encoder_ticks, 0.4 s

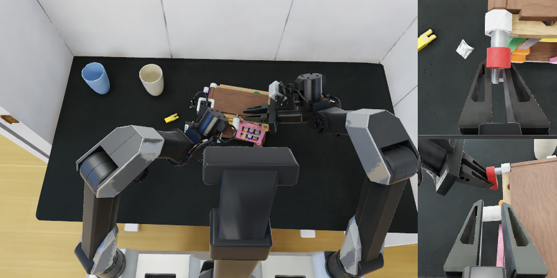R joints 19 111 -63 -15 57 -28, 370 -58 202, 9 95 -30, 97 -16 -21, 21. L joints -47 113 -63 -6 32 -24, 369 61 131, 68 -8 -73, -14 -99 -2, 16. Camera -30 40 968, 39 1 -92, 1 -100 -1
2265,3308,1329,1875,2699,1731,21,1510,3329,1331,1980,2416,1772,16

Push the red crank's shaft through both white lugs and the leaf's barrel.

2265,3308,1329,1875,2699,1731,22,1524,3333,1320,1974,2394,1787,0
